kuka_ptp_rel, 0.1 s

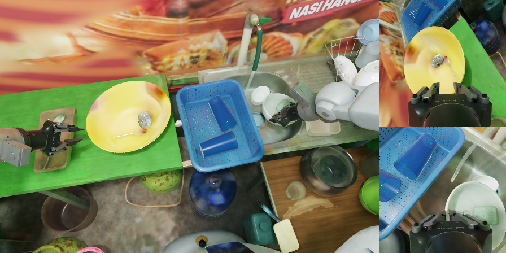R joints -112 -44 40 105 99 -18 -9, 487 -300 187, 34 23 -91, 66 -75 6, 7. L joints 100 -6 -70 -105 -13 -17 68, 457 340 336, 38 -49 -78, -74 34 -58, 30. Camera 103 66 1034, 43 -7 -90, -15 -99 0

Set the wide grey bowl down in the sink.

R: PTP_REL {A1 -2.42, A2 -0.45, A3 0.72, A4 -1.28, A5 0.00, A6 1.01, A7 0.40}
R: GRIP(0.0)
L: GRIP(30.6)
